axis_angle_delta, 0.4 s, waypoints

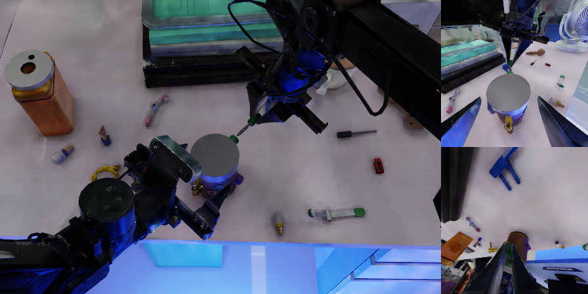R 379 -51 97, -2 37 -93, -66 -70 -26, 11. L 289 34 93, 70 -66 -28, -69 -73 0, 87. Camera 6 3 682, 48 1 -88, 0 -100 -1

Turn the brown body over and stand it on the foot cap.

right position: 0.0 0.0 0.0; rotation: 0.87 -0.18 -0.46 0.1; gripper: 0.4
left position: 1.8 -1.6 -0.3; rotation: -0.65 -0.56 0.52 0.8; gripper: 8.3
